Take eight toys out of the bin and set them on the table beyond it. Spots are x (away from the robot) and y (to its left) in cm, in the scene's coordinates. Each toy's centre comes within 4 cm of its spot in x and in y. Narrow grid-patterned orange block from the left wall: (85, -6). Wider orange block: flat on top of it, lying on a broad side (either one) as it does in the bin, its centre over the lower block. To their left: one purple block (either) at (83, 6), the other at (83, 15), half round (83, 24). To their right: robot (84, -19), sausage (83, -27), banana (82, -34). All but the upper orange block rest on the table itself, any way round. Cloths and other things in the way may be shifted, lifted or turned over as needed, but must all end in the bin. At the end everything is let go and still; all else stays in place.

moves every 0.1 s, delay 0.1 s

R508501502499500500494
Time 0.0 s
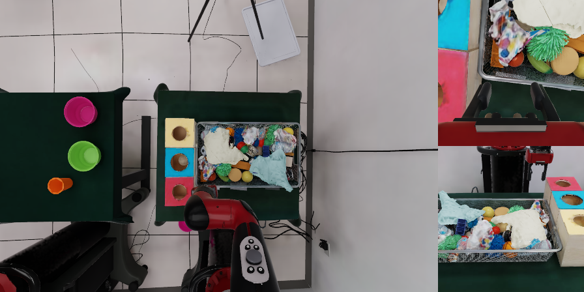C591 R489714206505599512401506487046e484551171

R516502504499501500494
R532504508498502499500
R543505511496502498500
R558507515494504497500
R569509518493506497500
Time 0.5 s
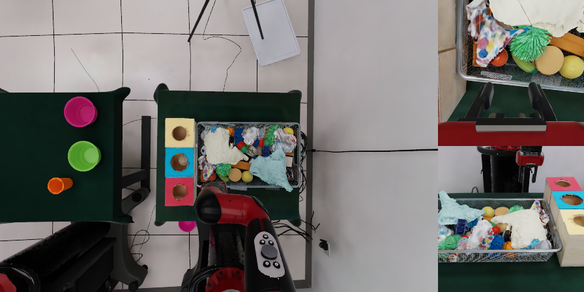C591 R507716210508600504401508488042e494555178

R576510519491507496500
R578510519490507496500
R577509520491507495500
R578510519491507495500
R575510518491506496500
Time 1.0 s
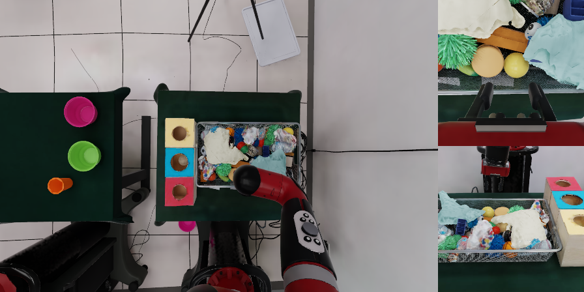C591 R539719218514598487401513495042e507563189

R573510518492505496500
R562509515495504497500
R552507512496503498500
R536505506497502499500
R525504505
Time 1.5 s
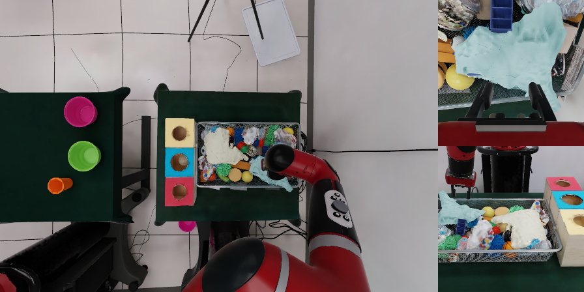C591 R567723225516596477401517500042e518574198

R512502501
R505501500
hold
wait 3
R498503507
R495506514
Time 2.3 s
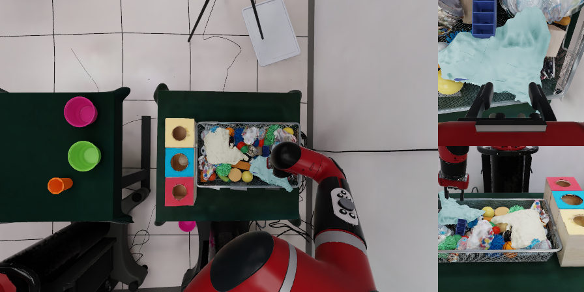C591 R569724226516596476401517500042e520578200

R488513528
R482517538500498500500
R479519541
R480519537
R488521523
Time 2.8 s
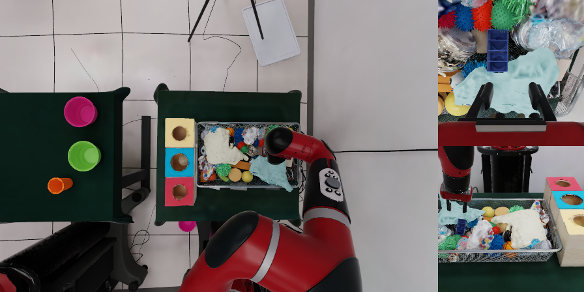C591 R563731241517596476402517499041e518587205

R494523510
R498521500
R499517498
R501513498
R501511499
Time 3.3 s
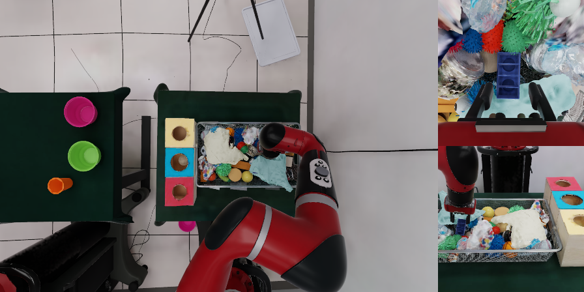C591 R563739242517596476402517498042e518594208

R500510499
R500509499
R500509499
R500509499
R500509499
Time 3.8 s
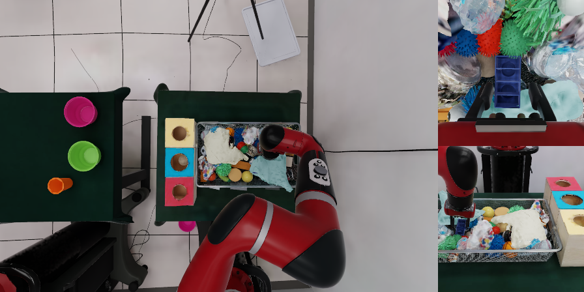C591 R563743241517596476402517498042e519597209

R500509499
R500509499
R500509499
R500506500
R499503500
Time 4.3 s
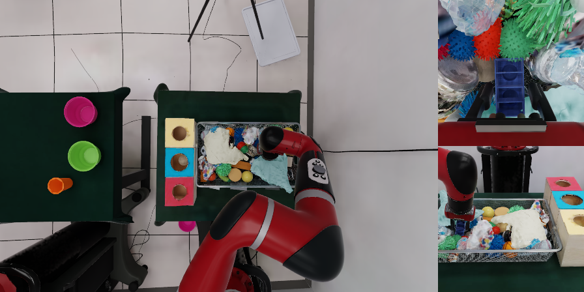C591 R564747240517596476402517498041e520599210

R499500501500500500460
R499500501500500500460
R499500501500500500471
R498500501500500500471
R498500501500500500471
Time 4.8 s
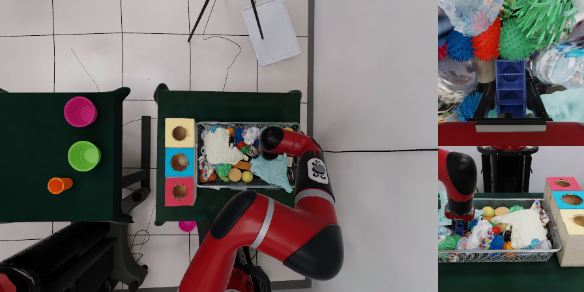C591 R564747240517596476402517499030e521599210

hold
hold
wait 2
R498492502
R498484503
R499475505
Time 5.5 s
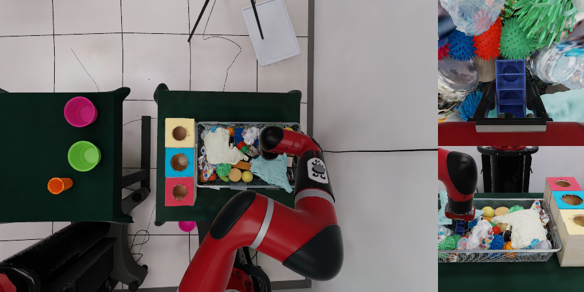C591 R564745241517595476402517498030e520597209

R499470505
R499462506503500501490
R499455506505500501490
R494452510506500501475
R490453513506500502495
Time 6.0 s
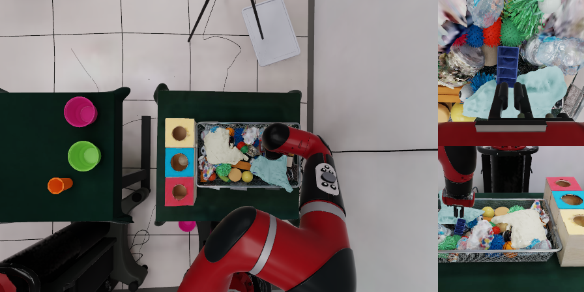C591 R562724244516597481401516499000e517585204

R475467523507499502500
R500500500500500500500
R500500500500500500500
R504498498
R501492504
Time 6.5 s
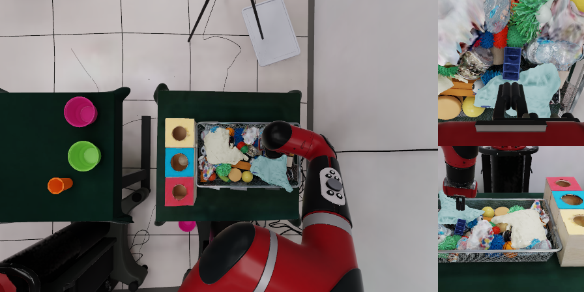C591 R559719247515598484401515500000e516579201

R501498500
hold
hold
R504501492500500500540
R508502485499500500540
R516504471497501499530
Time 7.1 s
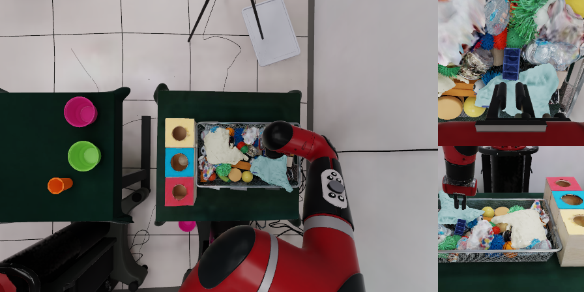C591 R560720244515598484401515499035e517578200

R523505462496502498510
R525506457495502498500
R524506459495502499500
R518504470497501499500
R513502479
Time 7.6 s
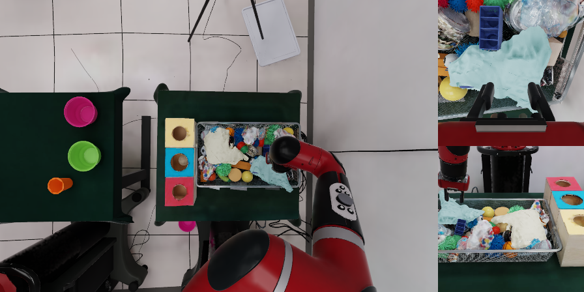C591 R569723228517596477402517500039e520576199

R506500490
R504500495
R502500499
R502500499
R502500499
R502500499
R502500499
hold
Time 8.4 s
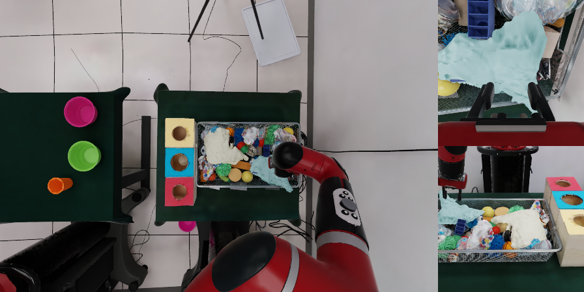C591 R571723226517596477402518500039e521576199

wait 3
R497503507
R493506514
R485513527502499499500
R478518536503499498500
R475520539503498498500
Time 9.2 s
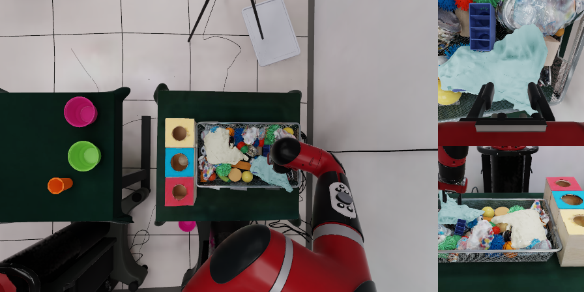C591 R568727233519596479402520501039e520580201

R476519537503497499500
R485521523
R493523511
R498521502
R500517500
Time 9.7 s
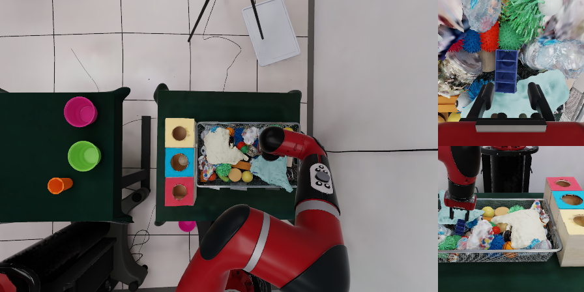C591 R563736243520596482402521499039e516589206

R501514499
R501512499
R500511499
R500511500
R501511500
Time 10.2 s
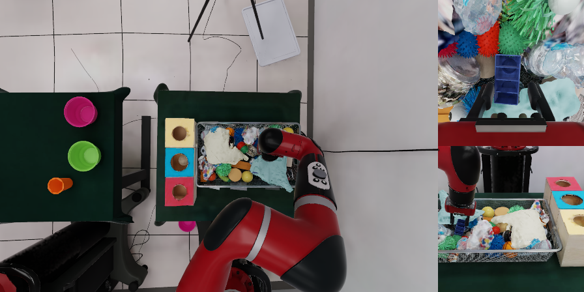C591 R564742242521596482402521499039e517594208

R501511500
R501511499
R501511499
R501511499
R500511499
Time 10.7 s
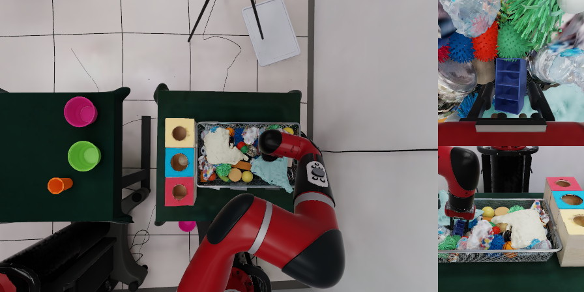C591 R565746241520596482402521499039e519597209

R499507500
R499504500
R499501502500500500461
R499501502500500500461
R499501501500500500466
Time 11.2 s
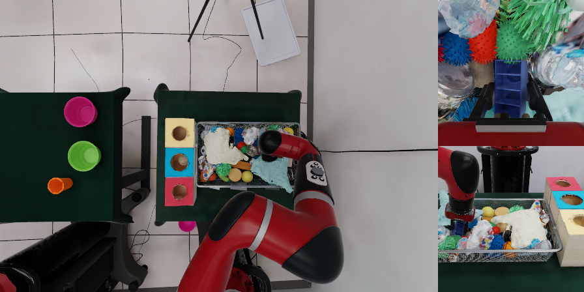C591 R565748241521596482402521499036e519598209

R498501501500500500466
R498501501500500500466
R498501501
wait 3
R498492502
R498484503
R498474506
R498469506
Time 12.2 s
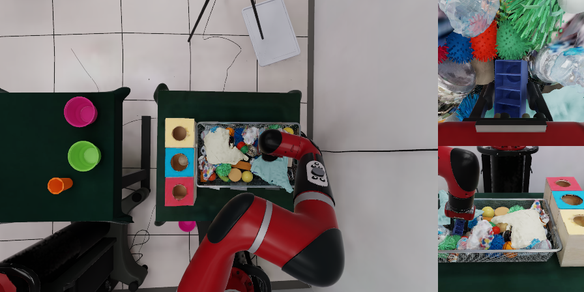C591 R564743241520596482402521499036e518594208

R498461506502500501490
R499454506
R494450509503500501490
R490450514505500502490
R475464522505500503490
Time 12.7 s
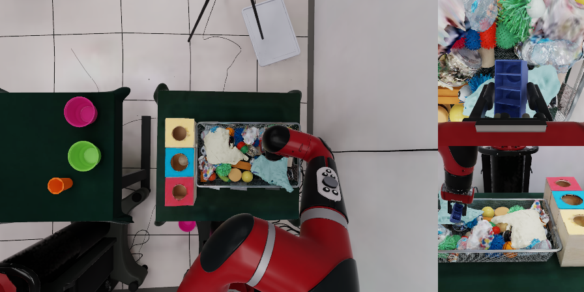C591 R561721246518597486402518500036e513582202

R463478530505500503490
R447492539506498503490
R438497545508497504490
R434500548509497505490
R434502546508498505490
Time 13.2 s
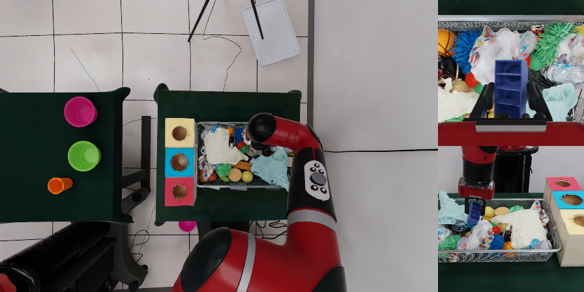C591 R536717265512599498401512501036e504580201

R435502546508498505490
R434501547509498505490
R435501546508498505490
R436501545507498504490
R445509538506498503490
